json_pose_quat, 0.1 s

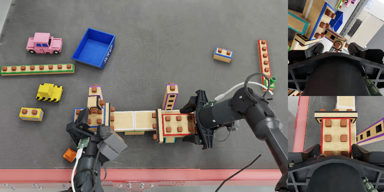R 284 -164 101, 11 51 -85, 99 1 14, 63. L 282 102 144, 95 2 -32, 26 51 82, 53. Camera -6 -4 840, 46 -5 -88, -4 -100 3
{"right": {"position": [0.284, -0.164, 0.101], "rotation": [0.139, -0.664, -0.697, -0.231], "gripper": 0.063}, "left": {"position": [0.282, 0.102, 0.144], "rotation": [0.503, 0.395, 0.708, 0.298], "gripper": 0.053}}

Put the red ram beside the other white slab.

{"right": {"position": [0.294, -0.169, 0.099], "rotation": [0.121, -0.663, -0.701, -0.232], "gripper": 0.023}, "left": {"position": [0.284, 0.101, 0.152], "rotation": [0.518, 0.399, 0.691, 0.308], "gripper": 0.054}}
